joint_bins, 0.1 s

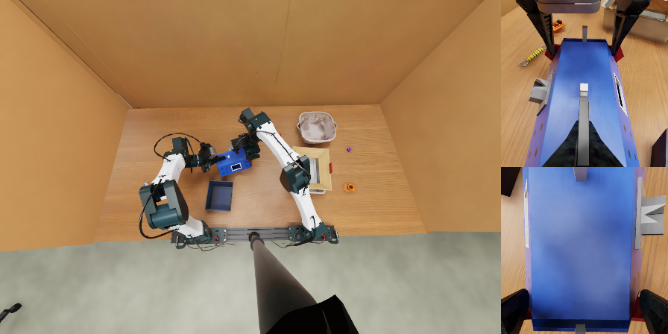R joints 31 141 137 -82 -20 -77, 390 51 107, -12 32 -94, 95 31 -2, 92. L joints 12 100 63 -43 60 79, 347 176 131, 26 -84 -48, -95 -31 2, 6. Camera 19 35 896, 35 -1 -94, -2 -100 0

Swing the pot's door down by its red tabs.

128 127 126 129 128 128 255 128 128 128 128 128 128 0
